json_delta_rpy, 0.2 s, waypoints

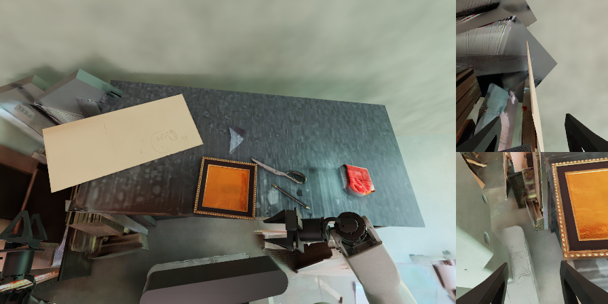R 230 -180 59, 13 82 -56, 97 -23 -11, 48. L 347 471 5, 100 -3 3, -4 -13 99, 58. Camera 178 22 726, 41 -16 -90, -12 -98 12

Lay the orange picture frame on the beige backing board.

{"right": {"position": {"x": 39.1, "y": 30.3, "z": 20.0}, "rotation": {"roll": -8.2, "pitch": 0.3, "yaw": 3.6}, "grip": 0.55}, "left": {"position": {"x": 0.5, "y": -0.3, "z": 0.5}, "rotation": {"roll": -0.5, "pitch": 0.1, "yaw": -0.3}, "grip": 0.65}}
